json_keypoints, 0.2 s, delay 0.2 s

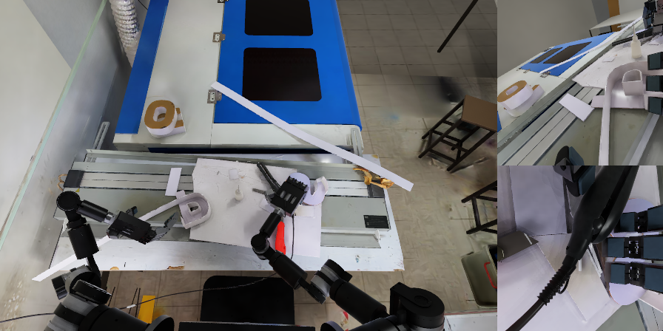R 541 -150 25, 0 0 -100, -34 94 -1, 38, tips -110 -61 134, -116 -120 132, -81 -125 131, -58 -145 124. L 416 435 122, 93 -1 -38, -1 -100 1, 114, tips -112 41 144, -161 175 130, -136 196 130, -109 215 122. Camera 34 2 1273, 47 1 -88, 3 -100 1
{"right": {"points": [541.0, -149.8, 144.8, 551.3, -177.9, 25.0, 531.3, -122.9, 24.7], "thumb": [-109.7, -61.3, 133.8], "index": [-115.8, -119.9, 132.2], "middle": [-80.5, -125.2, 130.8], "ring": [-58.2, -144.8, 123.8]}, "left": {"points": [304.7, 436.7, 167.7, 415.2, 368.2, 123.1, 416.4, 502.2, 121.5], "thumb": [-111.5, 41.4, 144.0], "index": [-161.4, 174.8, 129.6], "middle": [-135.5, 196.2, 129.7], "ring": [-109.0, 215.2, 121.8]}}

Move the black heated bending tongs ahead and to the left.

{"right": {"points": [536.3, -143.5, 144.4, 552.4, -187.5, 24.6, 520.9, -100.7, 24.1], "thumb": [-110.8, -55.6, 137.2], "index": [-130.5, -138.4, 139.4], "middle": [-105.4, -157.8, 136.8], "ring": [-81.0, -176.9, 129.7]}, "left": {"points": [304.6, 436.6, 167.7, 415.2, 368.1, 123.2, 416.4, 502.1, 121.6], "index": [-160.7, 174.0, 130.0], "middle": [-135.4, 196.1, 129.7], "ring": [-108.8, 214.9, 121.9]}}
